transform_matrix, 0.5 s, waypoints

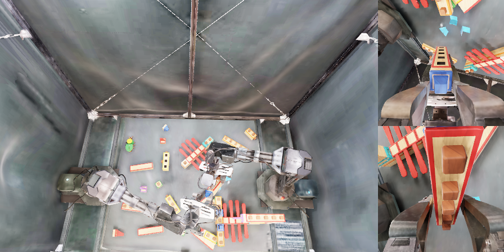R -1 -141 161, -47 -21 -86, 32 87 -38, 31. L -67 -85 238, 59 -49 -65, 30 87 -39, 30. Camera -220 17 1235, 43 -1 -90, 2 -100 2
right matrix: -0.823 0.322 -0.468 -0.001 0.455 0.866 -0.205 -0.141 0.339 -0.382 -0.860 0.161; gripper: 0.031
left matrix: -0.752 0.298 0.587 -0.067 -0.035 0.872 -0.488 -0.085 -0.658 -0.387 -0.646 0.238; gripper: 0.030

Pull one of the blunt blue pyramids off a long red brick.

right matrix: -0.829 0.327 -0.454 0.010 0.465 0.854 -0.233 -0.148 0.311 -0.404 -0.860 0.141; gripper: 0.000
left matrix: -0.759 0.321 0.566 -0.086 -0.023 0.855 -0.517 -0.081 -0.650 -0.406 -0.642 0.240; gripper: 0.000
